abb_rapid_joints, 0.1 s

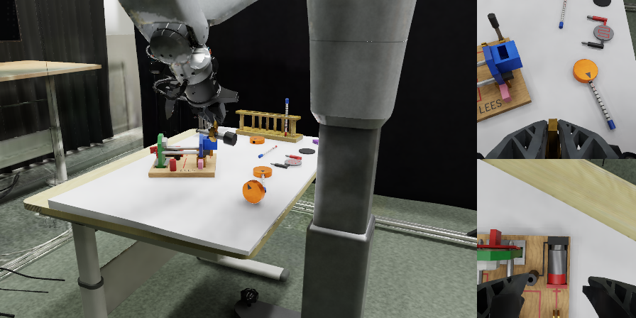R joints -4 -50 -25 -77 106 46 -11, 515 -199 144, 22 11 -97, 45 -89 0, 49. L joints -12 -63 51 -115 -80 7 2, 293 -54 169, 4 -62 -79, -100 -8 1, 7. Camera -139 736 389, 41 -85 -32, -90 -43 0
T_ROB_R: MoveAbsJ [-4.1,-49.8,-25.3,-76.6,105.9,45.8,-10.6], vmax, fine, tool0;
T_ROB_R: g_MoveTo 49.3;
T_ROB_L: MoveAbsJ [-11.7,-63.1,50.6,-114.8,-80.5,6.8,2.0], vmax, fine, tool0;
T_ROB_L: g_MoveTo 6.8;

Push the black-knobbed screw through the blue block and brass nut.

T_ROB_R: g_MoveTo 49.9;
T_ROB_L: MoveAbsJ [-7.6,-59.4,50.0,-114.9,-78.5,-1.0,5.6], vmax, fine, tool0;
T_ROB_L: g_MoveTo 0.0;
